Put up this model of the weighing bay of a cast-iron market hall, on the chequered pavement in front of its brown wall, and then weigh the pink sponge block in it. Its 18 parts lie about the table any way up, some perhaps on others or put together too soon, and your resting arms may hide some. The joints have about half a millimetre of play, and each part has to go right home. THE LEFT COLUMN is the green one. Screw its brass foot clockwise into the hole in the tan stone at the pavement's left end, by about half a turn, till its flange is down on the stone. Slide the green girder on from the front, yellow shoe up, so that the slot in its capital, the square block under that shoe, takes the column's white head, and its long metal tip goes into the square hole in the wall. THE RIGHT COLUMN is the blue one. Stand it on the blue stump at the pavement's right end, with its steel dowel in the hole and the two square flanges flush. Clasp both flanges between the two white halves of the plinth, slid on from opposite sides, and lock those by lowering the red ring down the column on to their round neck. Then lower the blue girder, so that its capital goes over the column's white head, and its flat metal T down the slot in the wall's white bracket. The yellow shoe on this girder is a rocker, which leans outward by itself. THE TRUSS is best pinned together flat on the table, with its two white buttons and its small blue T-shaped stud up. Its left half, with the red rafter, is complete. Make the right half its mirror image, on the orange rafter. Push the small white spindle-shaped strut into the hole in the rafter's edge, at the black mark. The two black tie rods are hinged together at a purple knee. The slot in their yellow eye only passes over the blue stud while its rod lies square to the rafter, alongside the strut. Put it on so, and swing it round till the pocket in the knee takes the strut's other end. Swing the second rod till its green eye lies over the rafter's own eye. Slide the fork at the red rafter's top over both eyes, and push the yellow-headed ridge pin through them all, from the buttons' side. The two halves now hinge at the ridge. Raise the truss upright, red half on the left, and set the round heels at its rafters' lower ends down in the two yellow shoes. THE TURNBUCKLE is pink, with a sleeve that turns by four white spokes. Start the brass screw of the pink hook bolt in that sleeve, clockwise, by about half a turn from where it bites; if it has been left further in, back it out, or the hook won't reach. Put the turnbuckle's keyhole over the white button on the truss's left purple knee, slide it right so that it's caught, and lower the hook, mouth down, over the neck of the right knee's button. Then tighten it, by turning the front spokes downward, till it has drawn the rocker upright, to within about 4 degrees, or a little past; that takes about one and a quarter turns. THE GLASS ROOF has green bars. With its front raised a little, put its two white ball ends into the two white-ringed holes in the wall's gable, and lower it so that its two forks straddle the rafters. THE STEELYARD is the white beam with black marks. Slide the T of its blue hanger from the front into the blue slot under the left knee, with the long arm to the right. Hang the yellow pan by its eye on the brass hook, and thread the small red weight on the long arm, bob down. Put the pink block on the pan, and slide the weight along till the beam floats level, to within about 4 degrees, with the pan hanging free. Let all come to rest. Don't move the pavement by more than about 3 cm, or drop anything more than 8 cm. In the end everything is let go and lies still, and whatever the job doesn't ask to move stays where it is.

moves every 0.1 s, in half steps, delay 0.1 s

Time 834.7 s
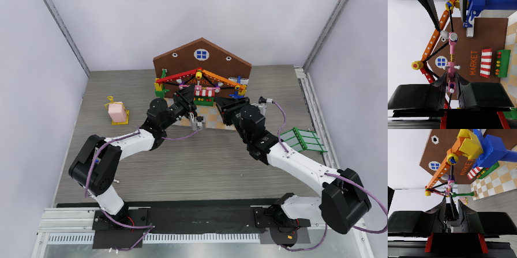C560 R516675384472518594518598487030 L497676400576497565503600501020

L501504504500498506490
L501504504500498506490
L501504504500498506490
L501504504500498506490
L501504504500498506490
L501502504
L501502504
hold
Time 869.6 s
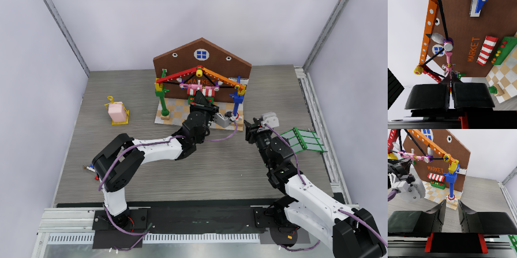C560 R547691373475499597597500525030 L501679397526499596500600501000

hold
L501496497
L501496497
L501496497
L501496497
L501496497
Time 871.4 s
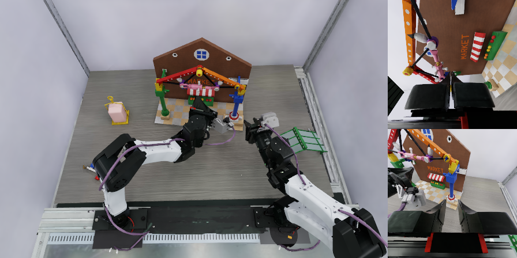C560 R547691373475499597597500525030 L501686396527506596493600496000

L494448468510498486500
L494442468512498484500
L493444473512498484500
L496446480512498484500
L498446486512498484500
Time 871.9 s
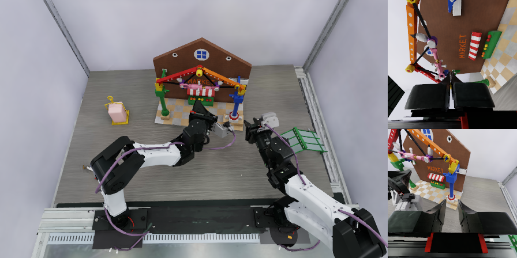C560 R547691373475499597597500525030 L501686392527507596492600495000

L496446489512498484500
L496446489512498484500
L498446488512498484500
L498446488512498484500
L498446488512498484500
L498446488512498484500
L498446488512500484500
L499450490510500486500
L498458492508500487500
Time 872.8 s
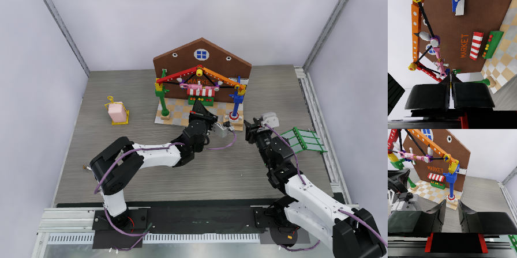C560 R547691373475499597597500525030 L500685391526505596494600497000

L498464494507500489500
L500466494507500489500
L500466494507500489500
L500466494507500489500
L500466494507500489500
L500466494507500489500
L498468494505500490500
L498474494504500492500
L499484498
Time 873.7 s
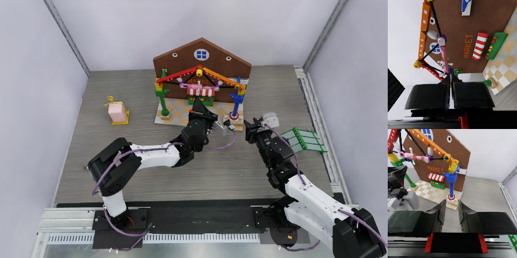C560 R547691373475499597597500525030 L500681391526502596498600499000

L500494500
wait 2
L503484501
L503466501502498499500
L503450501
L505438503
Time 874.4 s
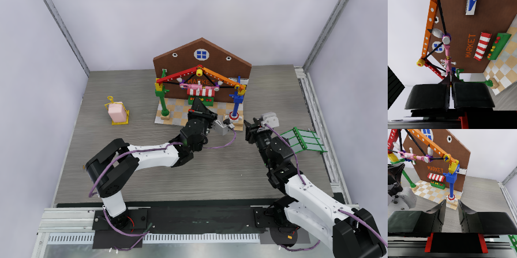C560 R547691373475499597597500525030 L500678390526500597500600500000

L504444507
L504456511
L506482517497500505500
L505500522496500508500
L506506519496500508500
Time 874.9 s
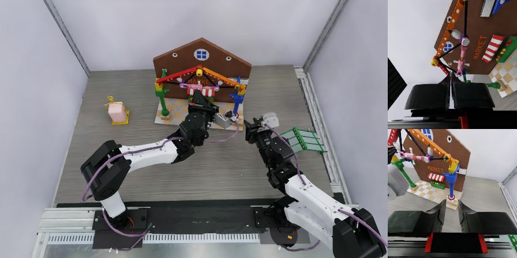C560 R547691373475499597597500525030 L500668391526497597503600502000

L505510523496500508500
L505512530496500508500
L505516530496500508500
L507520527496500508500
L511526522494502508500
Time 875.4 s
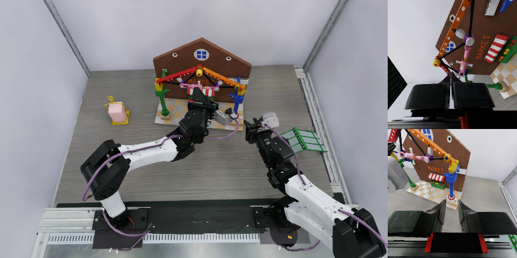C560 R547691373475499597597500525030 L500667392524496597504600503000

L512526519495502510500
L512522517496502508500
L512522517496502508500
L512522517496502508500
L510520518496502508500
L510520518496502508500
L509520514496502508500
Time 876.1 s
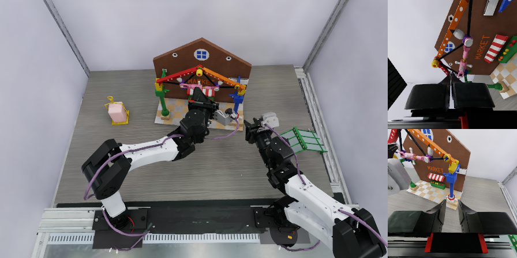C560 R547691373475499597597500525030 L500668393524497597503600503000

L506514513496502508500
L506514511498502507500
L506512511498502507500
L506512511498502507500
L506512511497502505500
L506512511497502505500
L504512511497500505500
L504512511497500505500
L504512511497500505500
L504512511497500505500
L504512511497500505500
L503512510497500505500
L502510508497502505500
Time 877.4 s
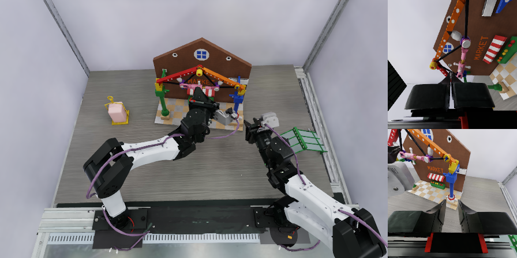C560 R547691373475499597597500525030 L501669394525498597502600502000

L503506503
hold
hold
hold
L502504499
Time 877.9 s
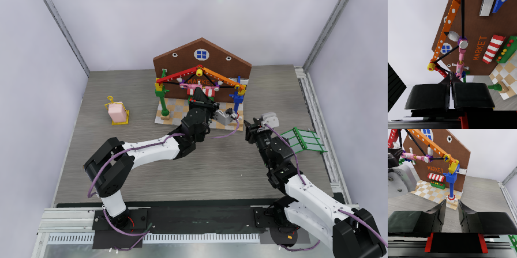C560 R547691373475499597597500525030 L501670395526499597501600501000

L500508500
L500512500
L500516500
L499518498
L499520496
L497520497
L497522497
L497526497
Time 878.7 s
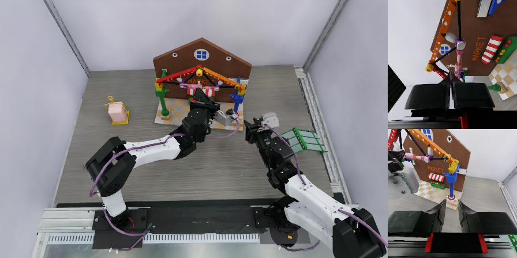C560 R547691373475499597597500525030 L502671395526499597500600501000

L495528497
L496528499
L496530499
L496534501
L495538504
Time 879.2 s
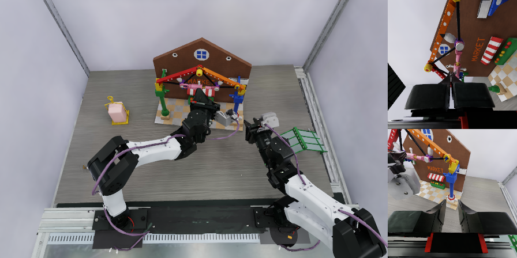C560 R547691373475499597597500525030 L502672395526497597502600502000

L496540506496500506500
L496542508496500508500
L496542508496500508500
L497544509496500508500
L497546509494500508500
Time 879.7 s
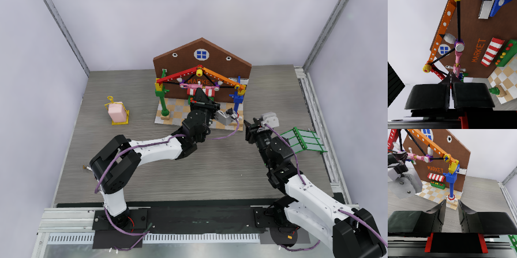C560 R547691373475499597597500525030 L502673396526495597504600504000

L497546509493500511500
L496538506494500508500
L497532503494500508500
L496532493494500508500
L494530483494500508500
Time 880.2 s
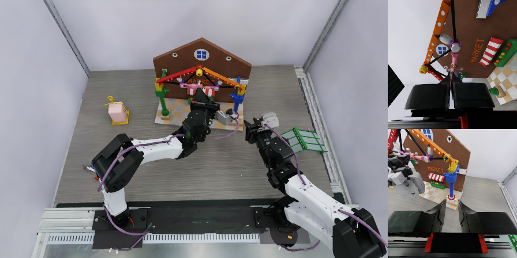C560 R547691373475499597597500525030 L502675398526496597503600503000

L494530483494500508500
L493530477494500508500
L491528471494500508500
L490522470496498506500
L491522465496500506500
L493516465496500506500
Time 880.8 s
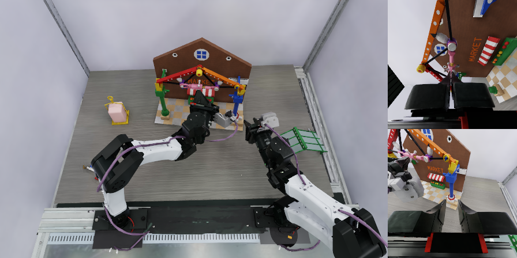C560 R547691373475499597597500525030 L502677396526497597502600502000

L490508463
L490500468
L487494473
L487490479
L488490481
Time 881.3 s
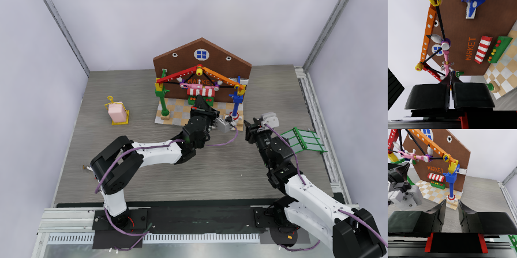C560 R547691373475499597597500525030 L502679393527500596499600500000

L488492481
L488492481
L489492480
L489490480
L489490480
L490490482
L488490483
L488490483
L490490482
L490490482
L488472483
L488456483
L488438483
L491422484
L494420489503498495500
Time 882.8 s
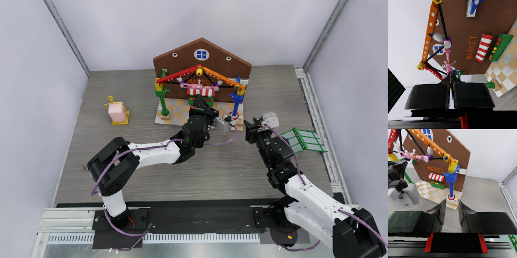C560 R547691373475499597597500525030 L501677393527501596498600499000

L495428491
L495452497
L495472504
L494484502
L495486504
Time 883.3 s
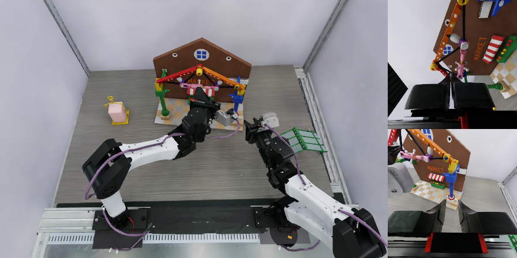C560 R547691373475499597597500525030 L502668393527500596499600500000

L494490508
L493490511
L496494514
L500500515
L502504514
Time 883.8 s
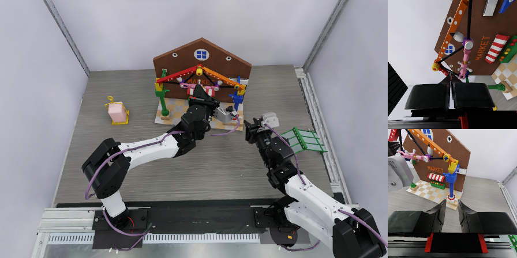C560 R547691373475499597597500525030 L501666395526499597500600501000

L503506510
L501504504
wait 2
L500504500
L500506500
L502510499
L501514497
L501516496
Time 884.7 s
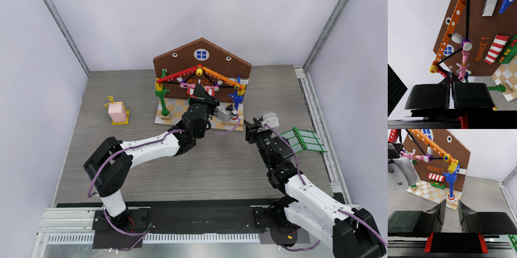C560 R547691373475499597597500525030 L502668397526500597499600500000

L499516492
L499516490
L498522488
L498526486
L498528486
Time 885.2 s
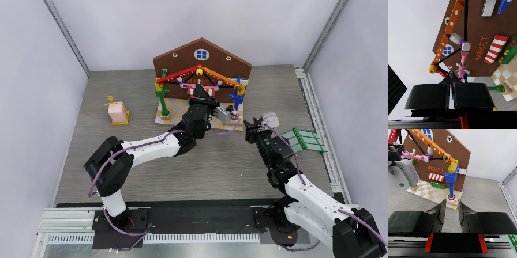C560 R547691373475499597597500525030 L502669397526500597499600500000

L498528488
L496526489
L499528490
L499532492
L500536494
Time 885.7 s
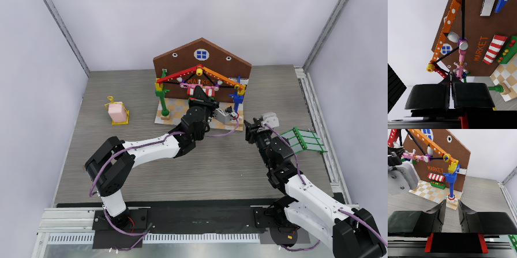C560 R547691373475499597597500525030 L501670396526499597501600501000

L500540494
L499544496
L499546496496498506500
L501550497496498506500
L501554497494500508500
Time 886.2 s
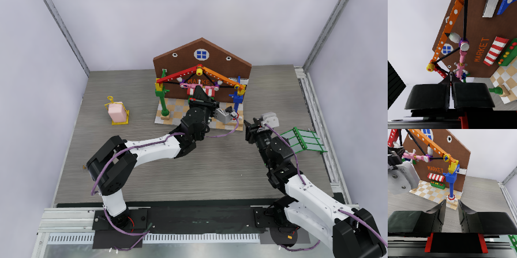C560 R547691373475499597597500525030 L501670397526495597504600504000

L502558499492500509500
L503560501491500511500
L504562505489500512500
L502566508490500514500
L503568510488500514500
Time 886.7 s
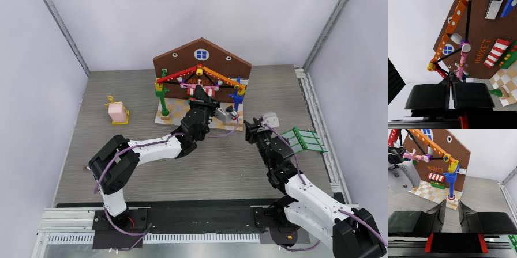C560 R547691373475499597597500525030 L502669397525492596507600506000

L502570512488500516500
L502570512487500517500
L501570510485500518500
L501572510485500519500
L501572508483500520500
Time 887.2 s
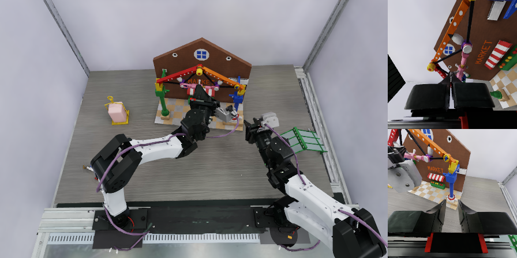C560 R547691373475499597597500525030 L502669397525490596508599508000

L502572508483500520500
L502572508483500520500
L502572508483500520500
L502572508483500520500
L502572508483500520500
L502572508483500520500
L501570508483500518500
L500566506485500518500
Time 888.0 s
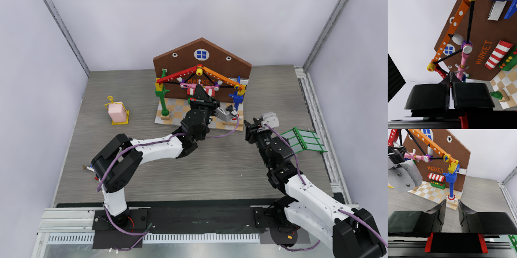C560 R547691373475499597597500525030 L502669398525489596509599509000

L500566506483500518500
L502568506483502518500
L502566506483500518500
L502568506483500518500
L500568506483500518500
L502566506483500518500
L500566506483500518500
L502568506483500518500
L500568506483500518500
L500500500500500500500
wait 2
L500506500
L501512496497500503500
L499520490496500506500
L499526484492500509500
L497534478490500509500
L498540473489500512500
L495546470487500513500
L493550471486500515500
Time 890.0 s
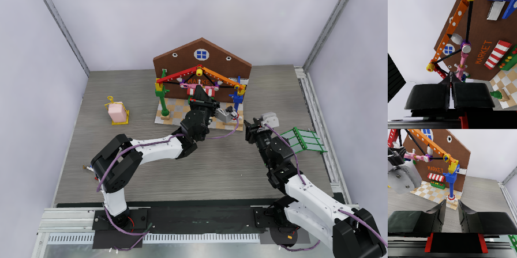C560 R547691373475499597597500525030 L502670397525490596508599508000

L495550470486500515500
L495548472486498515500
L493534473489498510500
L493514473495498504500
L495502470497498499500
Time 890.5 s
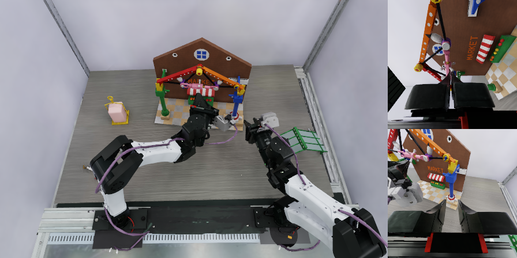C560 R547691373475499597597500525030 L501680394527501596497600500000

L496484474502498493500
L495472478505498490500
L494464481506498487500
L494462481508498487500
L494462481508498487500
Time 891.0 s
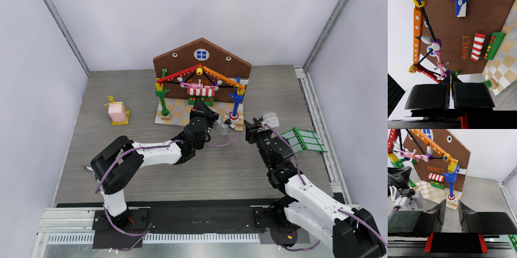C560 R547691373475499597597500525030 L502684393527506596493600496000

L494460481508498487500
L494460483508498487500
L494460483508498487500
L494458483508498487500
L494458483510498486500
L494458483510498486500
L494458483510498486500
L494458483510498486500
L500500500500500500500
L500500500
hold
